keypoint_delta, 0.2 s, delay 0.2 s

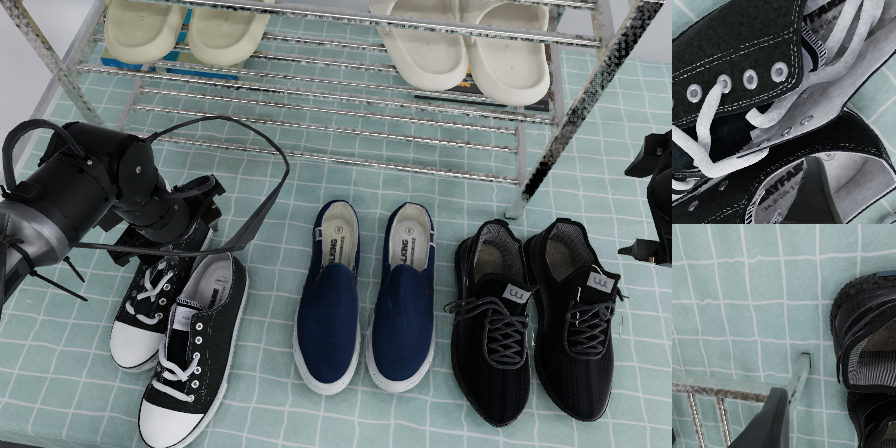R 350 494 276, 1 96 29, -18 29 -94, 90. L -188 559 273, 5 99 15, 78 -13 61, 55. Camera 690, 0 89 46, 100 0 0

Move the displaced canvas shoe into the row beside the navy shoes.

R500500500501499504499501496 L520511501495506482494497498
